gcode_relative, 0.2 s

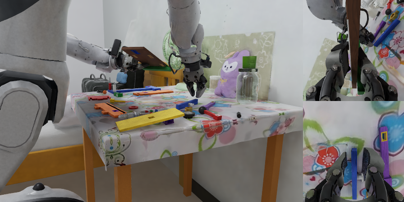R 537 -31 39, 31 15 -94, 44 -90 0, 27. L 377 102 166, 48 -88 1, -37 -21 -91, 11. Camera -22 -813 207, 41 89 -20, 91 -42 0

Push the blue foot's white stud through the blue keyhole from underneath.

T1 G91 G1 X4.2 Y1.3 Z-15.4 A0.0 B0.0 C0.0 S27.8
T2 G91 G1 X0.0 Y0.1 Z0.3 A0.0 B0.0 C0.0 S0.0
